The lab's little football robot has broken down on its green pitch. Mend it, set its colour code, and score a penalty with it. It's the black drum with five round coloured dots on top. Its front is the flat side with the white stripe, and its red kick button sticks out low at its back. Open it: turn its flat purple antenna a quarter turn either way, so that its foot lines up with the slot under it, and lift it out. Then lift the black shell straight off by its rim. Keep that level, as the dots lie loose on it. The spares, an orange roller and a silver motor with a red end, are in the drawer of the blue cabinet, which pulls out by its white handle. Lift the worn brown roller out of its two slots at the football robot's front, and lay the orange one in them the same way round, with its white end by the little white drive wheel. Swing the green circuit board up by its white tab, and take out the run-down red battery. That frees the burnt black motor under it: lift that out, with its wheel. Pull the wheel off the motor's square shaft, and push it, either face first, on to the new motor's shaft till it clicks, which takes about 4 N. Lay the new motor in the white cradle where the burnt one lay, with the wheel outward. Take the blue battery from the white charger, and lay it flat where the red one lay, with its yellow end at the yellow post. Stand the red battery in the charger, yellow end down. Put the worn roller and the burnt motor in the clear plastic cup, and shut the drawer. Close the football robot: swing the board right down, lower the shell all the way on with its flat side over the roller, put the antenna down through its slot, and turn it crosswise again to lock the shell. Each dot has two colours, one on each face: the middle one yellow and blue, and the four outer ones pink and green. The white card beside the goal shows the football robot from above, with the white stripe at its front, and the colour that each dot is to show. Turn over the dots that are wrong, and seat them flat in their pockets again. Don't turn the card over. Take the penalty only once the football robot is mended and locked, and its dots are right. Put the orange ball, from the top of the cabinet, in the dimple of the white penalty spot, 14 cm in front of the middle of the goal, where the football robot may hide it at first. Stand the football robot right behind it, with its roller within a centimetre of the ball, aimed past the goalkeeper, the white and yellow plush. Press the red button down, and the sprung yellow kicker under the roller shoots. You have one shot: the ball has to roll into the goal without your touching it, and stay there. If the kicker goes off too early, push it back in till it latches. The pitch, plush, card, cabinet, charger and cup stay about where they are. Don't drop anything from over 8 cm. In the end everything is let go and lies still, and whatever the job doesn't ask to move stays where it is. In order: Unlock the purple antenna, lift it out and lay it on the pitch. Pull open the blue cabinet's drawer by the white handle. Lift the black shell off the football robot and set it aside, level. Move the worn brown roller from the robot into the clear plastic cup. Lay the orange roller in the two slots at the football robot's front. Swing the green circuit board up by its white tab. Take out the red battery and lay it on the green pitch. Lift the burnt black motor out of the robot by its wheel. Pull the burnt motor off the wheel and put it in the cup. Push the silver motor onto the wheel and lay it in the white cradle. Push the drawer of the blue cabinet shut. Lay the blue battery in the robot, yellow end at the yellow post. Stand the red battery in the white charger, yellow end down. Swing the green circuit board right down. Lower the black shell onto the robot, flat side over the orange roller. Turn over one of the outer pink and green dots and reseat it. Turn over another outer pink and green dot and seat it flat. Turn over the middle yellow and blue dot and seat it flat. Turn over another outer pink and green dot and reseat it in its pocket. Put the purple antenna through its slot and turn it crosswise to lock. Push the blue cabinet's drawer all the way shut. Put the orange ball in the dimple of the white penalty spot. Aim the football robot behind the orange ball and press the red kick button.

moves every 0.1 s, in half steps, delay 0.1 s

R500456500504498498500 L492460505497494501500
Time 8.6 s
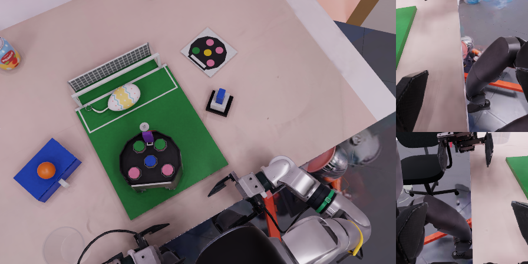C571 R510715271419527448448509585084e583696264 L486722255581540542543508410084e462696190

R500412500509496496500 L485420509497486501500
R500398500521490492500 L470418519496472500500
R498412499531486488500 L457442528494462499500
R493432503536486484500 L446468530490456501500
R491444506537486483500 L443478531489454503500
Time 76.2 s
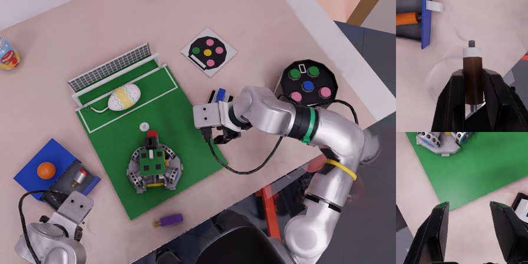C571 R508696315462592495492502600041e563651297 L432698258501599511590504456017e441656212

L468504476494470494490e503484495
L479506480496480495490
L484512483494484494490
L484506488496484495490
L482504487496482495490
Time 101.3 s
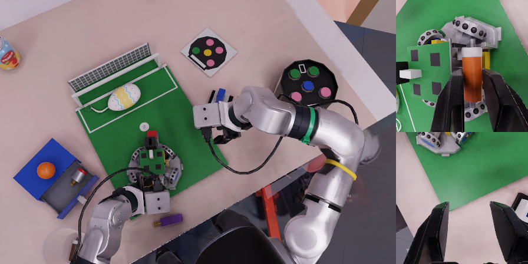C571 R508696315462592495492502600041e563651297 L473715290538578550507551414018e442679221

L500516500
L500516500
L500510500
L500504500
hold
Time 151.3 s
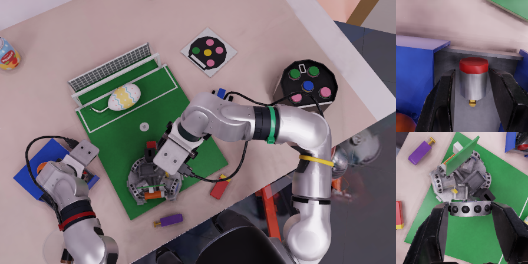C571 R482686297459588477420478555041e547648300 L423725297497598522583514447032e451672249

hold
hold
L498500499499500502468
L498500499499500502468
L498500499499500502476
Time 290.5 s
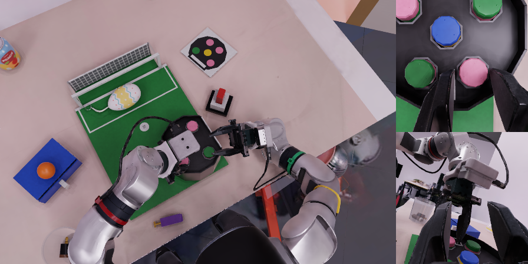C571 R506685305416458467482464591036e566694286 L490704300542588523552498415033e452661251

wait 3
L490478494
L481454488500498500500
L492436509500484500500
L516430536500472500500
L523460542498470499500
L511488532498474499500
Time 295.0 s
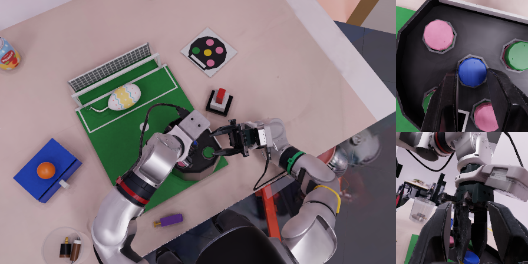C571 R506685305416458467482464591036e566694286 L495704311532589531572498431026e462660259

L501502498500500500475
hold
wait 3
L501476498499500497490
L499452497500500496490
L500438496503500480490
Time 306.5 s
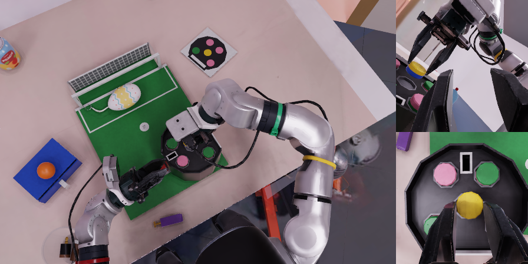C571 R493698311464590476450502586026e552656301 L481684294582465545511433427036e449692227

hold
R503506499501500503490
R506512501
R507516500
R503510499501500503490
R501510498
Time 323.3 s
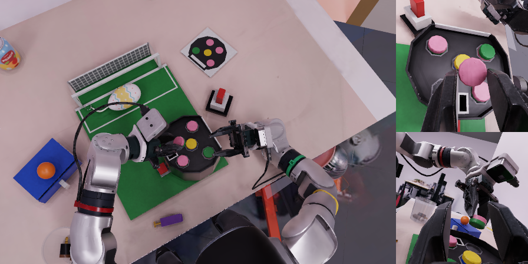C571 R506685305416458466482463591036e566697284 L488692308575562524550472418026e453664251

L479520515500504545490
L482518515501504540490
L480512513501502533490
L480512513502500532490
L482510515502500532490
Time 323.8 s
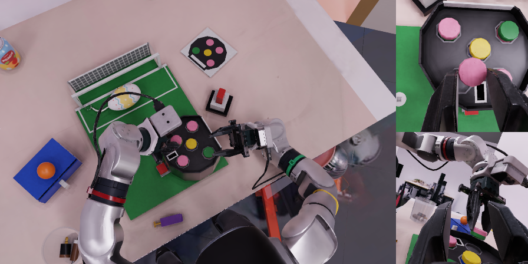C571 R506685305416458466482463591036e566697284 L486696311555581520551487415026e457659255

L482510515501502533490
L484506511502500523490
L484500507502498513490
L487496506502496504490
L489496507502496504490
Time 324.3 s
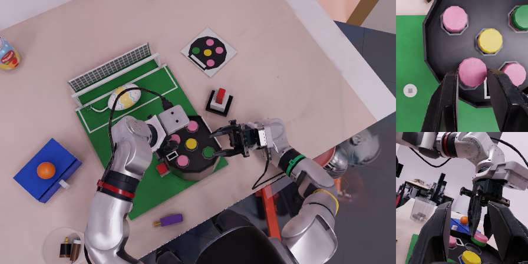C571 R506685305416458466482463591036e566697284 L485699312543588519549494413026e460657258

L491494506
L491494506
L492494505
L493496503
L496498502
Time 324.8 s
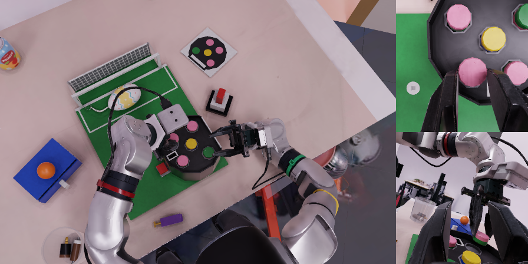C571 R506685305416458466482463591036e566697284 L485698312542589520550496414026e460657258

hold
hold
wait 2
L498506496
L495510492501498503490
L496514491
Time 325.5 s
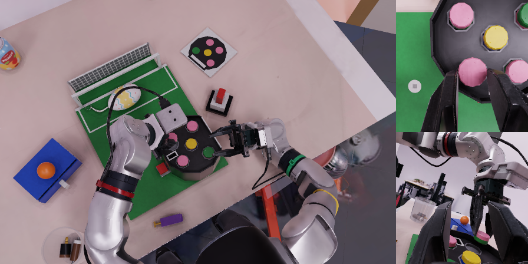C571 R506685305416458466482463591036e566697284 L484698312541589521551497414026e460657257

L500514493
L500514496
L500516496
L502518497
L504512498
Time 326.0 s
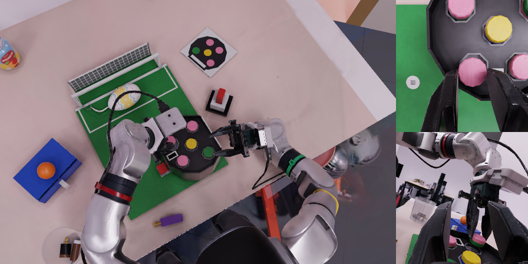C571 R506685305416458466482463591036e566697284 L483701311539590521552498415026e459658256

L504506498
L504504498
L504504498
L504504498
L504504498
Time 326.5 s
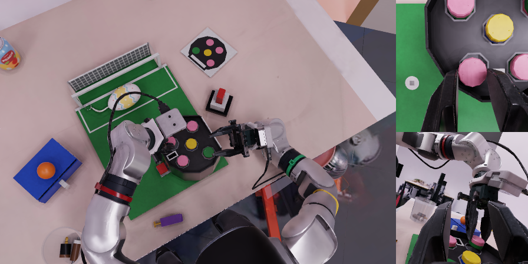C571 R506685305416458466482463591036e566697284 L483701311539590521552498414026e458659256

L504502498
hold
hold
hold
hold
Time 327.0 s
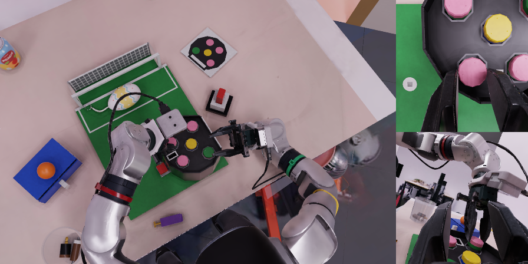C571 R506685305416458466482463591036e566697284 L483702311540589521552497414026e458659256

L502500501
L503500499498500499490
hold
L504500498
L503506499
L503512499
L502514501
L503516502
L503514499
L500508500
L498506499
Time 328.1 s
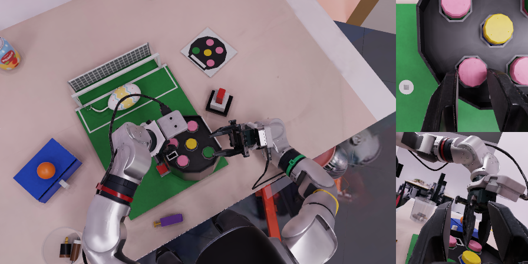C571 R506685305416458466482463591036e566697284 L484704311541589520551496414026e458660256

L498506499
L498506499
L498506499
L498506499
L498506499
L500500500
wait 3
L500500500500500500514
L500500500500500500508
L500500500500500500506
hold
hold
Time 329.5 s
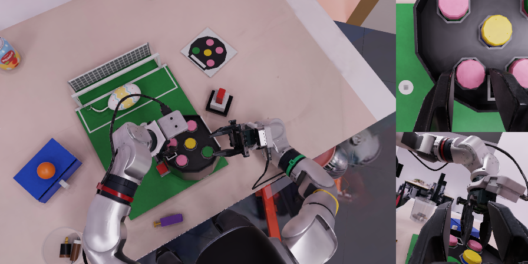C571 R506685305416458466482463591036e567696284 L484704311541589520551496414034e458660256

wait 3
L485474493
L472448485501496498500
R493496489498500487500 L452440480504486498500
R487492475499502476500 L445446478507476497500
R483494466498500473500 L454458483508476495500
R480496460496500472500 L450460486509474496500
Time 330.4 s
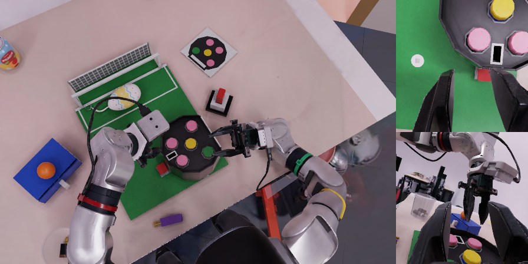C571 R506684304411466468481465592036e571693284 L473696308538589526561497421034e453656251

R480500460496502469500 L443462486510470495500
R484502464498502473500 L451468488509474496500
R481510462495502474500 L450478486509472496522
R481518462496504469500 L441484485509468496522
R487518468495502474500 L448488485509474496513
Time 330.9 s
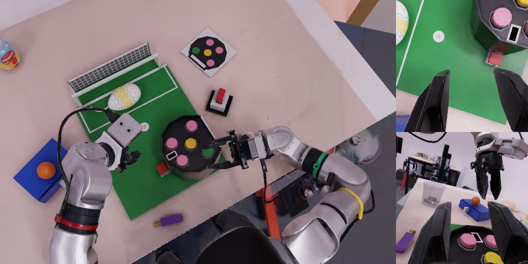C571 R502685296405485471476472593036e580684284 L460690304532586539578500437047e447654243

R485522467495502474500 L449494487509474496500
R483530466496504469500 L443498486509470496500
R487528468498504473500 L450496490509474496500
R486532466496504472500 L448498489511472497500
R485538463496504469500 L440500487511470497500
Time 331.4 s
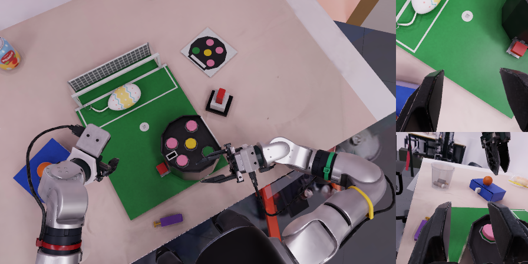C571 R499689290404505474473479594036e583676284 L447691301523584550590501457053e443656235

R489536468496502472500 L449500487509474496500
R488538467496502472500 L447498491511474497500e492520479
R486546466497504467500 L436502489512468496500
R488540469497504470500 L441498489511470497500
R491548469497504470500 L438500490512470500500
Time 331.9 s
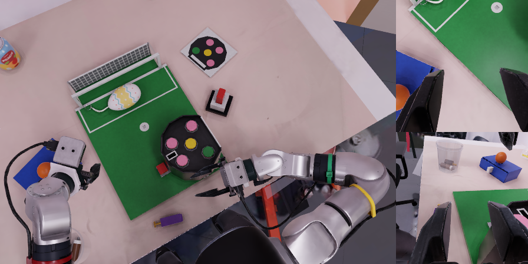C571 R495697283406524476472487595036e583673285 L435694297513580558598500478053e441661230

R489554468497504467500 L437512487513468498500
R491550469496504472500 L442512488511472497500
R492558467495504471500 L444514491513472498500
R494566468495504471500 L441520492513472498500
R490566466495502471500 L441526489511472497500
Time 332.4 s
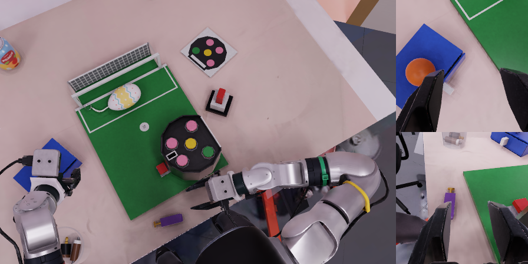C571 R493707277412542478473494596036e580676287 L422699294500577563600499500053e440664226

R499548478498502477500 L460508496509482501500
R500542481497502482500 L468506499509486501500
R499538483498502485500 L475512499507488500500
R495536481497502486500 L475516499507488500500
R499534486498502487500 L478510501507490500500
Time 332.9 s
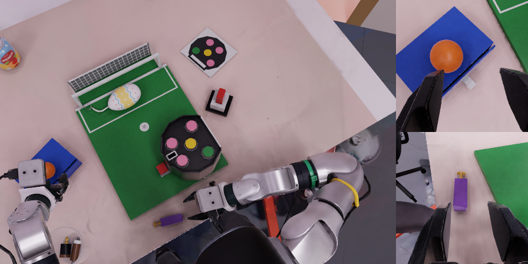C571 R491716273419554479474499597036e574682289 L413704291491575565599498516053e440668224

R500528488497502489500 L483506501507492500500
R499524490498500492500 L486504501506494499500
R499520490498500492500 L487504502506494499500
R499518490498500492500 L489504503504494500500
R499516490500500493500 L488504500504494500500
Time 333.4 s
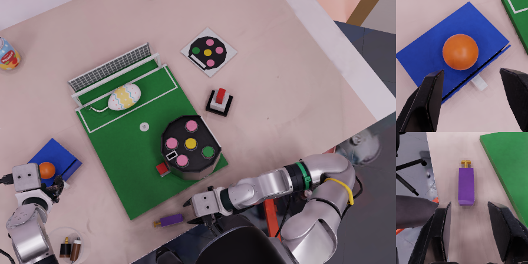C571 R491721271422560479475501597036e571685290 L409707291487574566598497522053e440670224

R499516490499500494500 L490502501504496500500
R498512492 L493500503
R499506494 L500498504
R499502497 L501496503
L501496503
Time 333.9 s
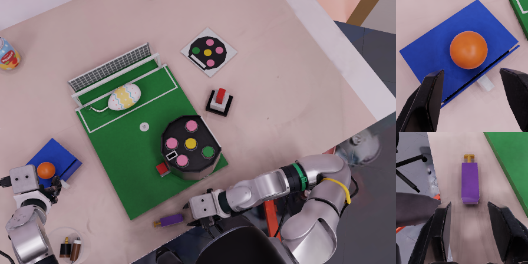C571 R491723270424562479475503597036e570686290 L408709290485573566597497525054e440671224

L502494504
L502494504
L502496504
L501496503
hold
hold
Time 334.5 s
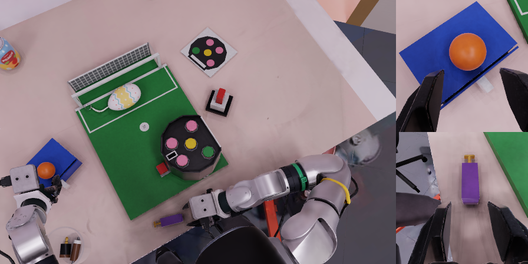C571 R490723270424562479475503597036e569687290 L408708291485573567597497524054e440671224

R486508496500502500500
R475514494498504499500
R473518495
R486514503
R489512503
R487510502503502499500
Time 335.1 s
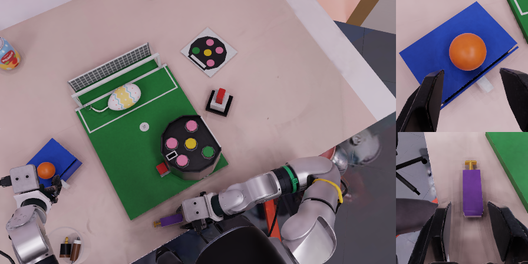C571 R486726268424562479476504597036e565691290 L408708291485573567597497524054e440671224

R484510499
R488508500
R490508501
R488510500
R487510499
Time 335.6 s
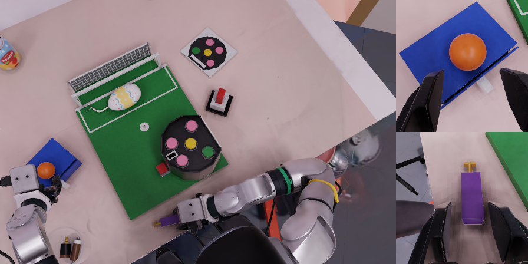C571 R484728268424562480477503597036e563693290 L408708291485573567597497524054e440671224

R491506499
R496502502
hold
hold
R499500502500502500464
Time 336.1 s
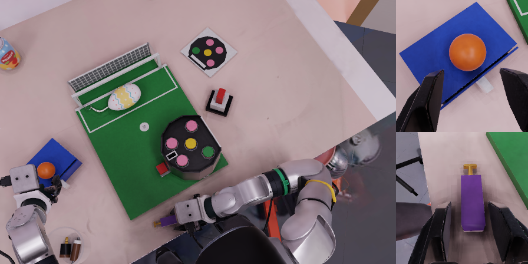C571 R482728268424562480477503597036e561694289 L408708291485573567597497524054e440671224

R499500502500502500464
R501500498498500499477
R501500498498500499480
R501500498500500500480
R500500500500500500480
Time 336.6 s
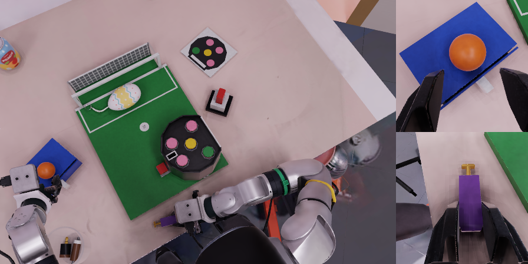C571 R482728268424562481478503597021e561693290 L408708291485573567597497524054e440671224

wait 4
R498474499502498501490
R497450498503496502490
R487436494511484509490
R477438491518474513490
R473448490524466515490
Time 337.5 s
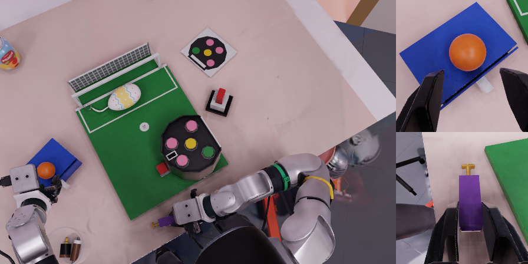C571 R481721267424561479472498596021e559690292 L408708291485573567597497524054e440671224

R473454490527464514490
R476460490527464514490
R479462489528464512490
R481464493528466512490
R483466494529466511490
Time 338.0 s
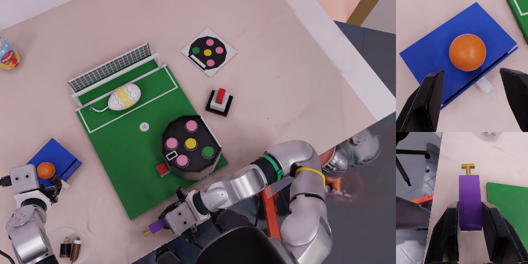C571 R476712265426560470448477582021e552683298 L408708291485573567597497524054e440671224

R486470496530466509490
R488472497532466508490
R491474499534466507490
R493476503535468505490
R496478507534470502490
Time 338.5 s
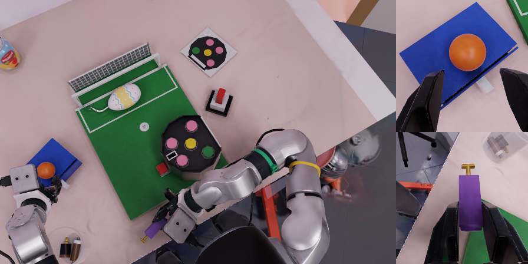C571 R475706263432564465430458558021e547675301 L408708291485573567597497524054e440671224

R497480512535470500490
R499480516536472499490
R500482519538472500490
R500482523539474498490
R500482526540474496490
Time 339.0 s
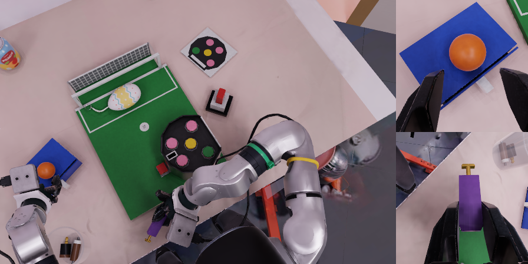C571 R476703265442575468419448527021e543665302 L408708291485573567597497524054e440671224

R502480532541476495490
R502478534541478495490
R504476540541480495490
R504476543541480495490
R504474547544482494490
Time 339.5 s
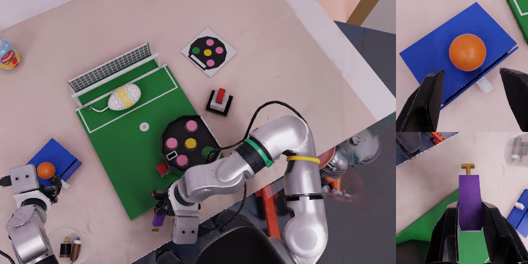C571 R478699270451585482414450496021e541656301 L408708291485573567597497524054e440671224

R505472550545484492490
R504468554545486492490
R505464557546488491490
R507460558546490491490
R507456558546490491490
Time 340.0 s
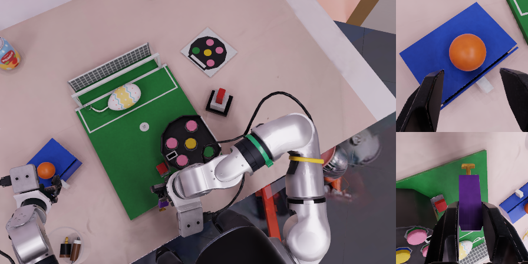C571 R480694279459591504413463469021e541648299 L408708291485573567597497524054e440671224

R507452561546492491490
R508448564546494491490
R508444566546496491490
R508442566546498491490
R506456570547498492490
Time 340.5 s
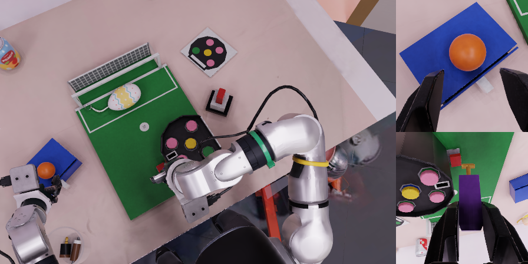C571 R483685291466589532413484453021e541640296 L408708291485573567597497524054e440671224

R505472569545498492490e502470482
R504486551531500496490e502472482
R500504535517502499490
R495520523504504500490
R492522516
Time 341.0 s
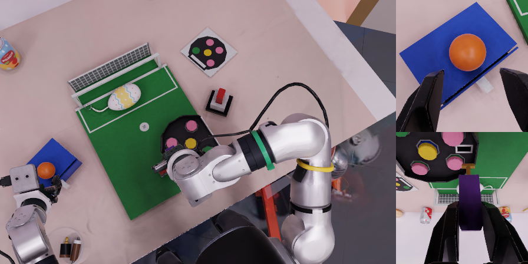C571 R484683300470581551414500449021e541636294 L408708291485573567597497524054e440671224

R492516514
R492510514
R493508512e496494495
R493508512e494492494
R494508513
